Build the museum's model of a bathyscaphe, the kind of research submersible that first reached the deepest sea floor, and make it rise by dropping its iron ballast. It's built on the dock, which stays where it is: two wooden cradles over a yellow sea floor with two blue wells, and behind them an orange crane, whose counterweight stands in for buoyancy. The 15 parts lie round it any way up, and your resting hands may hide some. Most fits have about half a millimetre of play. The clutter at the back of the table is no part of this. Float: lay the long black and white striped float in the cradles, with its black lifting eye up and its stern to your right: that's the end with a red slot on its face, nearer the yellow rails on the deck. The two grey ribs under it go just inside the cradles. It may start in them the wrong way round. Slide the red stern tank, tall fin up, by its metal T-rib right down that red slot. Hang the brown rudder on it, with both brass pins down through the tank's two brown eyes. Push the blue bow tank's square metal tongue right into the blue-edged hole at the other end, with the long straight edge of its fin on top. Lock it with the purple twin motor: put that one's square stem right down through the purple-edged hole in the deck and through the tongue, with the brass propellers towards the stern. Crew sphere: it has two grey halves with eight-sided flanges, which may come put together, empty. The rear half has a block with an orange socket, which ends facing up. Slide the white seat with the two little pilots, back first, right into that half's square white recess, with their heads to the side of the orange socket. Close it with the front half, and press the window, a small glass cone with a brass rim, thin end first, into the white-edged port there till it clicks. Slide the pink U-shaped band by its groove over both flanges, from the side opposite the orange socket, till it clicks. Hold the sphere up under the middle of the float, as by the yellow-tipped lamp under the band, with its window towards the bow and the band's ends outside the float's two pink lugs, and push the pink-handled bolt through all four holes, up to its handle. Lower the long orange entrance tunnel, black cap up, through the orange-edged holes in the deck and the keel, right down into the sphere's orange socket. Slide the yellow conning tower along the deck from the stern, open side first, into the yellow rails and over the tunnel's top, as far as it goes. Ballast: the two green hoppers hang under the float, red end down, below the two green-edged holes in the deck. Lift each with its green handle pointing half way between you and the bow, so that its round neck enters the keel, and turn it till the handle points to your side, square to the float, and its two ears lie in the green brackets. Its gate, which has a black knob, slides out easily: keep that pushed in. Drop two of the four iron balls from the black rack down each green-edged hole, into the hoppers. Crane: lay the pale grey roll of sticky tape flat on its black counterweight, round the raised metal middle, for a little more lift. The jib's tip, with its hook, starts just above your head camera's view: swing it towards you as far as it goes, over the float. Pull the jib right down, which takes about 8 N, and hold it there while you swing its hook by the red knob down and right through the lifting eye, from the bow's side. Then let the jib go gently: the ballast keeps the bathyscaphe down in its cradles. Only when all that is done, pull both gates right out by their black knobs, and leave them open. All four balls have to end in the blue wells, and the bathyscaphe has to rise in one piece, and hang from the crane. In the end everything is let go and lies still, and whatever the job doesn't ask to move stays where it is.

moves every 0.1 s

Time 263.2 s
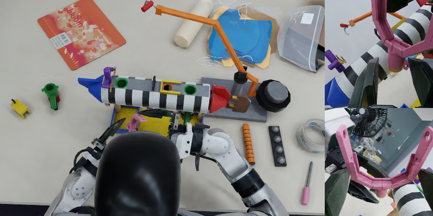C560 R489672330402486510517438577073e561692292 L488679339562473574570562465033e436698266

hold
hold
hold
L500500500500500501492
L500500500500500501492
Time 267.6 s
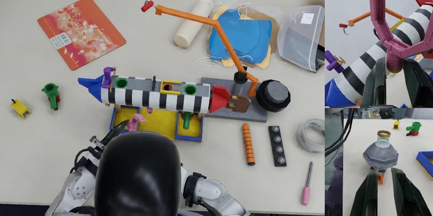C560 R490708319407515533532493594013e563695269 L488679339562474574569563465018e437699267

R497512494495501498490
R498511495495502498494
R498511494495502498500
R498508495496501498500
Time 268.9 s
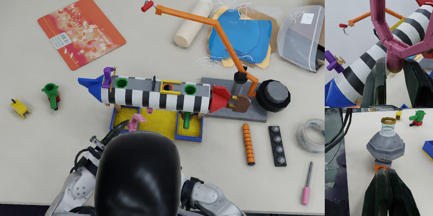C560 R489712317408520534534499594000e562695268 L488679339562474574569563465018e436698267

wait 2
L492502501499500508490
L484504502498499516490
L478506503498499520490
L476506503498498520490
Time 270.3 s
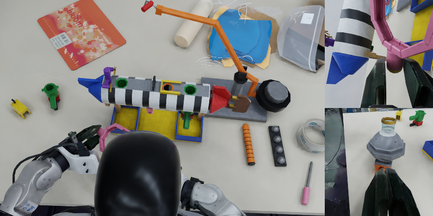C560 R489712317408520534534499594000e562695268 L467692341561526575512591459018e422681265

L472522505498498522490
L472524505499498523490
L471526505499497523490
L471527505498497523490
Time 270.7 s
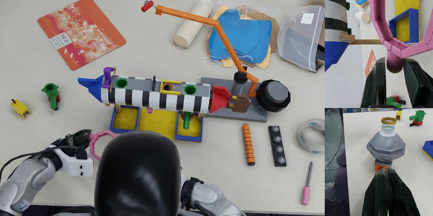C560 R489712317408520534534499594000e562695268 L459701342552542575488590458018e421678265

L479518504498498516490
L481518503498498514490
L482518503499498513490
L482518503499498513490
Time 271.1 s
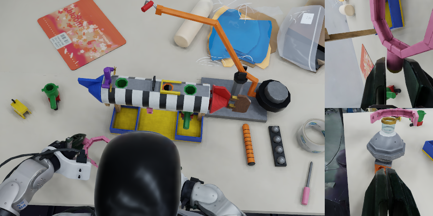C560 R489712317408520534534499594000e562695268 L454708342544552574474586456018e420676266

L485513504500498510490
L489510504500498507490
L492509503501498504490
L494508502501498503490
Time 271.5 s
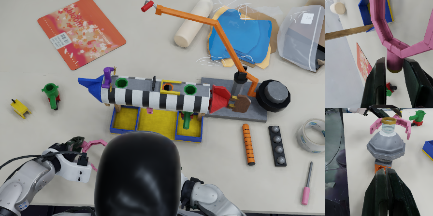C560 R489712317408520534534499594000e562695268 L452712342540555573468584455018e420677267

L494508503
L494507503
L494507503
L494506502
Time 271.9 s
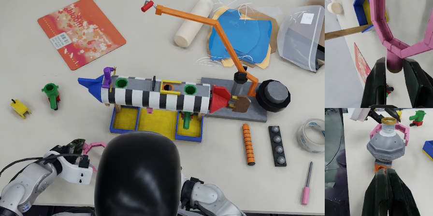C560 R489712317408520534534499594000e562695268 L452715342539555574468583455018e421678267

L494503503
L494501503
L495499503
L495498503
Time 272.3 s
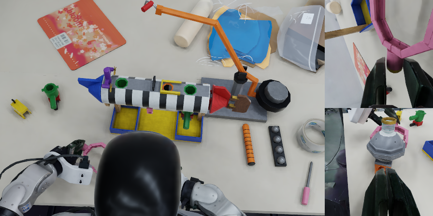C560 R489712317408520534534499594000e562695268 L452716342539555574468583455018e421678267

L495498503
L495498503
L496498503
L497498502
L498499501
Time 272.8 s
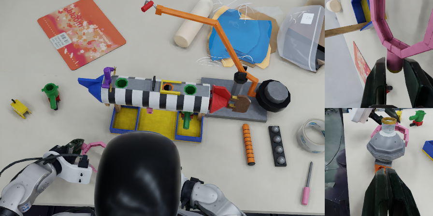C560 R489712317408520534534499594000e562695268 L451715343538555574468583455018e421678267

hold
hold
hold
R494501502 L500500499
R489503504 L501500499
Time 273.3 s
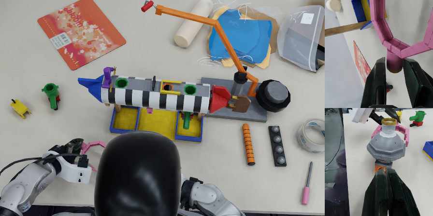C560 R487712317408520534534499594000e561696269 L451715343538555575468583455018e421678267

R490503504
R492505503 L502499499
R493504503
R492504503
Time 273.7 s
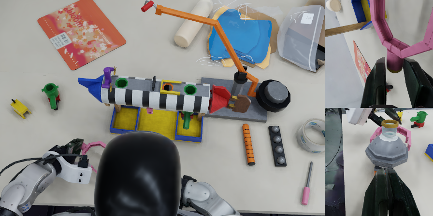C560 R485712318408520534535499594000e559697271 L451715343538555575468583455018e421678267

R493504503
R494503503
R494502502
R495502502
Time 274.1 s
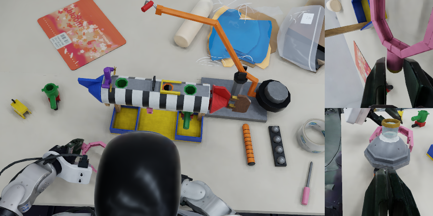C560 R482713319408520534535499594000e557699272 L451715343538555575467583456018e421678267

R495502502
R497502502
R498501501
hold
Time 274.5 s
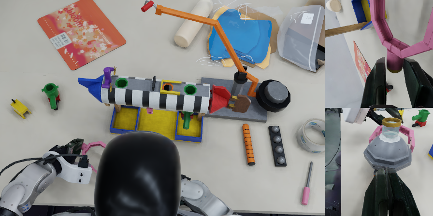C560 R481714320408521534535499594000e557699273 L451715343538555575467583455018e421678266

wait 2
L503500499
L505500497
L506500496
L506501495
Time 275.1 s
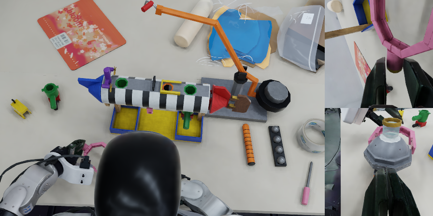C560 R481714320408521534534499594000e557699273 L453715342538554575468584455018e421678266

L507501496
L508501496
L508501495
L507501495501501501490
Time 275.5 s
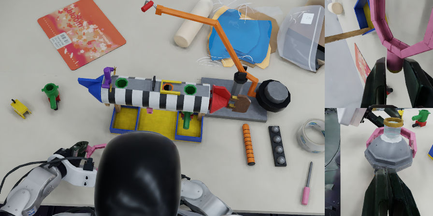C560 R481714320408521534534499594000e557699273 L455715341538554575468584455018e422679265

L507501495
L508501495
L507501495
L506502496
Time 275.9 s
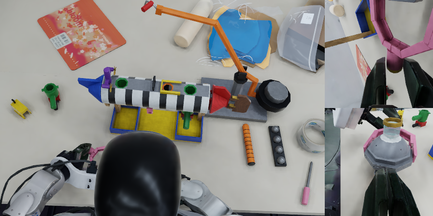C560 R481714320408521534534499594000e557699273 L457714339538554575468584456018e422680264

L505502496
L506502496
L505502496
L505502496
